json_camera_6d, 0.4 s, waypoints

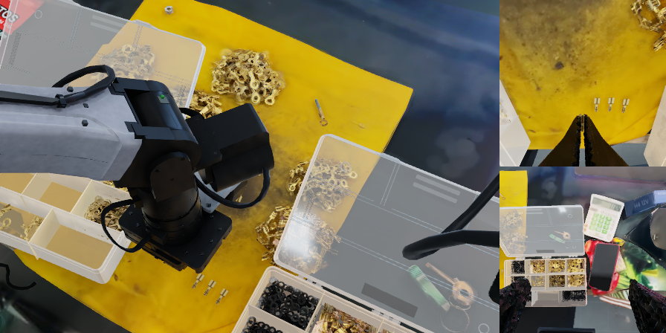R 237 89 454, 25 12 96, 86 43 -27, 94. L -75 103 755, 2 53 85, 85 44 -29, 6. Camera 739, -1 -53 -85
{"right": {"position": [0.237, 0.089, 0.454], "rotation": [0.443, -0.896, 0.000, 0.862, 0.426, -0.274], "gripper": 0.094}, "left": {"position": [-0.075, 0.103, 0.755], "rotation": [0.524, -0.726, 0.445, 0.852, 0.436, -0.291], "gripper": 0.006}}

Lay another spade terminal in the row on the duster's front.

{"right": {"position": [0.237, 0.089, 0.454], "rotation": [0.444, -0.896, -0.001, 0.862, 0.427, -0.273], "gripper": 0.094}, "left": {"position": [-0.077, 0.117, 0.774], "rotation": [0.524, -0.720, 0.454, 0.852, 0.444, -0.279], "gripper": 0.003}}
